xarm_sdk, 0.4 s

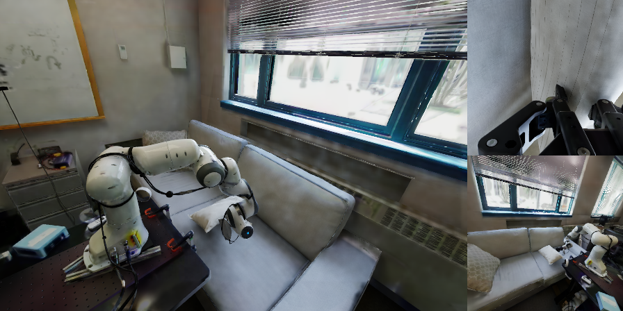R 591 35 119, 37 80 -47, 1 50 86, 26. Camera -72 -671 1043, 62 65 -44, 74 -67 5
arm.set_servo_cartesian([590.5, 35.1, 118.7, 118.6, 10.2, 160.9])
arm.set_gripper_position(246)

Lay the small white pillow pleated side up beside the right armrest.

arm.set_servo_cartesian([577.7, 30.0, 201.4, 127.9, 13.7, 162.9])
arm.set_gripper_position(4)
